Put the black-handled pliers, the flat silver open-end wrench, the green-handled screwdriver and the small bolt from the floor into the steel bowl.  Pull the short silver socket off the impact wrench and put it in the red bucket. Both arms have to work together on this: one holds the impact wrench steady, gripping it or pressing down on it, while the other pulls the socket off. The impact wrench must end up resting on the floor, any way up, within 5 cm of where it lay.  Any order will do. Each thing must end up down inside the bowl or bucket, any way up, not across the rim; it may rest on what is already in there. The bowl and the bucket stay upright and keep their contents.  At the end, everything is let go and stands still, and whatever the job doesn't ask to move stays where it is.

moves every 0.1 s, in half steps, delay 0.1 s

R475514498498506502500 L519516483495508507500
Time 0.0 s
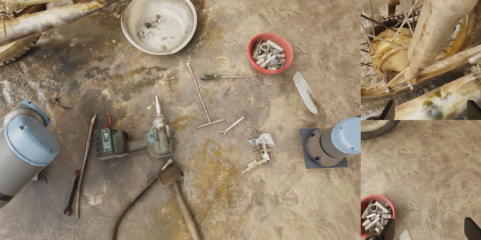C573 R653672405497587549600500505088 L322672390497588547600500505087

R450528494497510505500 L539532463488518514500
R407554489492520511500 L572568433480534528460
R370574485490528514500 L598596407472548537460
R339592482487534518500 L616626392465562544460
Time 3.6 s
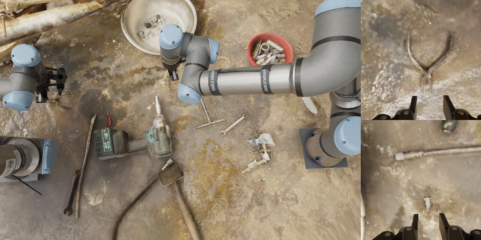C573 R490768387498600510525510404030 L363767362476597498506500400036

hold
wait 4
R507504505494496499500 L504506501501498492500
R511508508487490496500 L509510503501498484500
R514528512483488495500 L509532503503498479500
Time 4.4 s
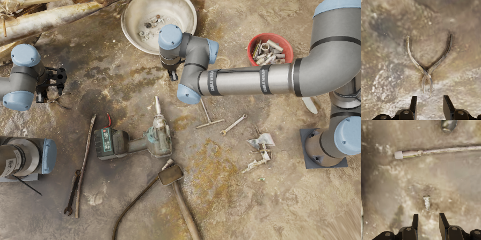C573 R490768387498600509525509404030 L364767362477597498506500400036

R516546513481488495500 L507550503502498477500
R512562510485490496500 L502566502501498482500
R510570509489494498500 L498576502500500488500
R505568505494496499500 L496572501501500492500
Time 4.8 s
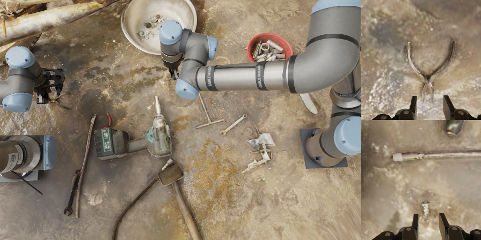C573 R491773388500600502530502405030 L364772362485599499507500400036

R503562506 L494564501
R503554504 L496552499
R503546504 L496542499
R503532504 L498530498
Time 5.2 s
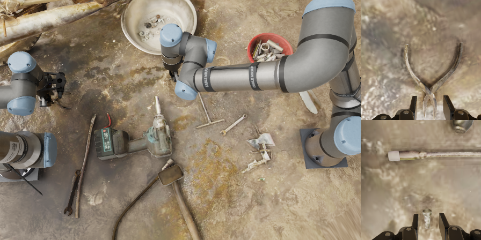C573 R491780388500600500531500405030 L364780362488599499507500400036

R502522502 L498520498
R502514502 L498512500
R502510502 L500508500
R502508502 L500506500
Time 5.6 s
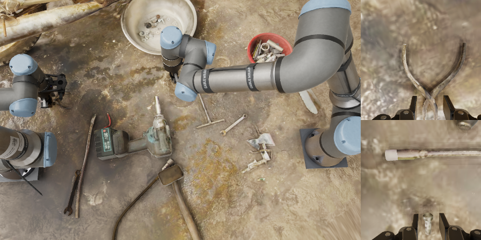C573 R491783389500600500531500405030 L363783362488599499507500400036

R502506502 L500504500
R502504502
R502502502
R502502502
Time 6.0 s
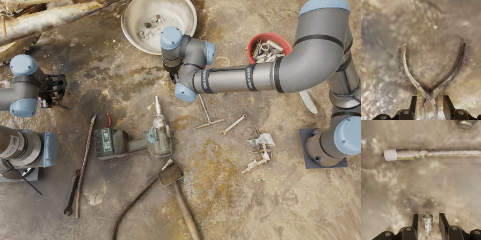C573 R491784389500600500531500405030 L363783362488599499507500400036

hold
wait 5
R500500500500500500470 L500500500500500500464
R500500500500500500470 L502500500500500500464
R500500500500500500470 L502500500500500500464
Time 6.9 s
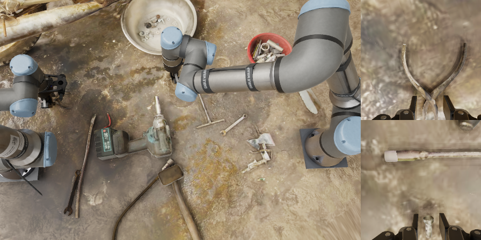C573 R492784389500600500531500405030 L363783362488599499507500400036

hold
R500500500500500500481 L502500500500500500472
R500500500500500500488 L502500498500500500484
R500486500500500500488 L502488498498500500485
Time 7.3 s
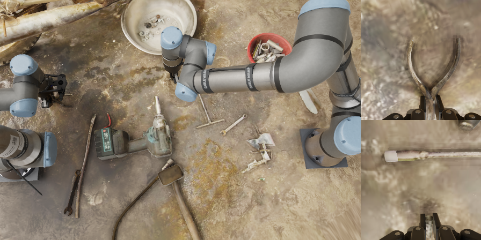C573 R492784389500600500531500405013 L363783362488599500507500400015

R500472500500500500488 L504476499498500500485
R500448500 L506454501
R500424500 L507432505
R498394500 L511402504
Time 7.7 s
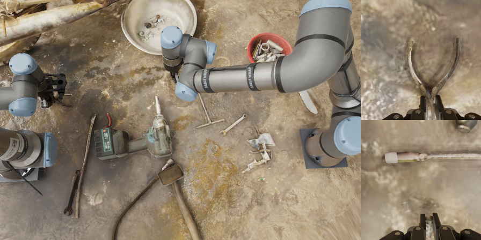C573 R492782389501600499531499405013 L364781362488599498507499400015

R498372500 L515376504
R498370500 L514372502
R498374500 L514374502
R498406500 L510406500
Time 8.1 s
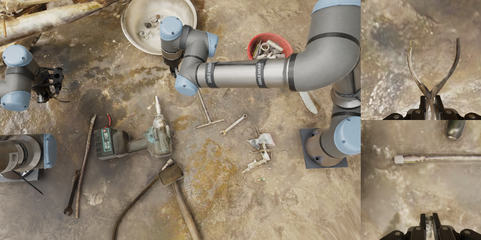C573 R492769389501600500531499405013 L365768362488599498507499400015

R498436500 L506438499
R498462500 L504464499
R498478500 L500480500
R498488500 L500490502
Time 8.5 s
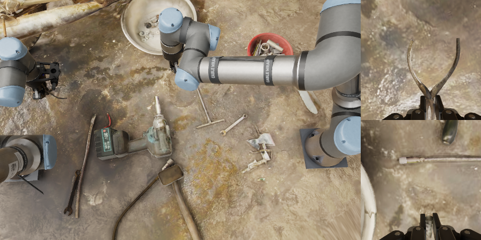C573 R492760389501600500531499405013 L366760362488599498507499400014

R498496500 L500494502
L500496502
R500504500 L500496502
R500506500 L498496502
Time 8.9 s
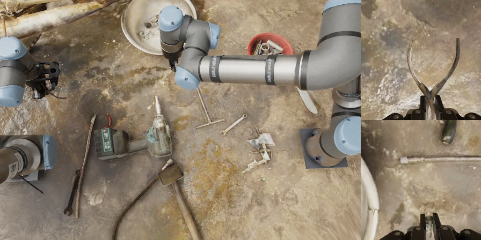C573 R492758389500600500531500405013 L366759362488599498507499400014

R500506500
R500506500
R502506500
R502506500
R502506500
R502506500
R502506500
R502504500
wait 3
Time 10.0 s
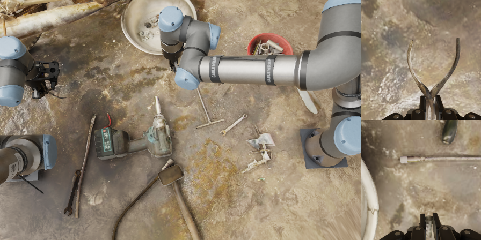C573 R492759389500600500531500405013 L366759362488599499507500400014

hold
R498488527500500502490
R496474551501502506490
R491464593500502510490
R489456628498502512490
R488468646498504514490
R487480656498504514490
